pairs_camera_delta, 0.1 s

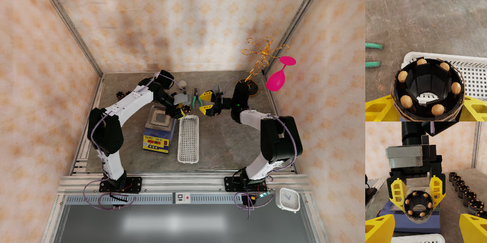R 93 -89 777, -100 -3 7, 7 -82 56, 63. L 0 -53 814, 65 40 64, 1 85 -53, 49. Camera 852, 0 -49 -87

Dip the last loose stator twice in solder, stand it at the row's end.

R: position x=+43 y=+5 z=+6 rotation rx=-2.8 ry=+4.0 rz=+0.2 grip=+3 | L: position x=-20 y=-10 z=-8 rotation rx=+6.1 ry=-3.6 rz=+7.3 grip=-42
